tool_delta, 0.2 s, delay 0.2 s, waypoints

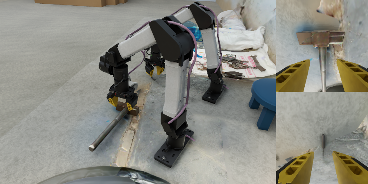R 100 540 1049, 1 100 -1, 89 0 46, 45. L -63 517 701, 1 100 -1, 91 -1 -42, 64. Camera 583, 0 54 84, 100 0 0

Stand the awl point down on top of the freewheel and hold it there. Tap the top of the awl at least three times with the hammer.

R503501516500500500495 L499501522500500500490
